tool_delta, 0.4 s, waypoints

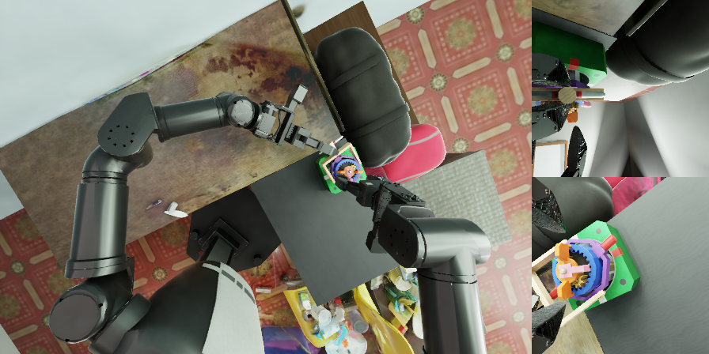R 272 679 -69, -3 97 22, -100 -4 3, 85. L 216 706 6, 90 29 -33, 22 -94 -24, 18. Camera 819, 0 99 -11, 100 0 0

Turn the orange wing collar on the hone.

R558463481473489547499 L500500500500500500482
